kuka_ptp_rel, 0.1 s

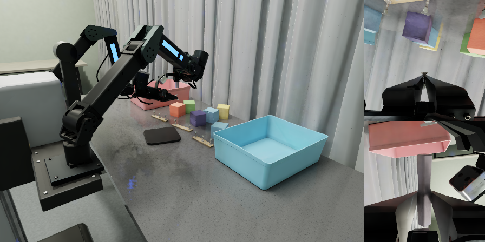R joints 19 144 114 1 -60 -22, 530 90 236, 13 96 -24, -98 15 10, 20. L joints -18 134 54 66 1 -14, 508 78 135, 91 -33 -27, 27 93 -23, 4. Camera -80 -836 470, 52 76 -39, 82 -57 -1

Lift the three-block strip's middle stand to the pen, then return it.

R: GRIP(0.0)
L: PTP_REL {A1 0.26, A2 -0.83, A3 0.71, A4 -1.42, A5 0.39, A6 -0.01}
L: GRIP(0.0)
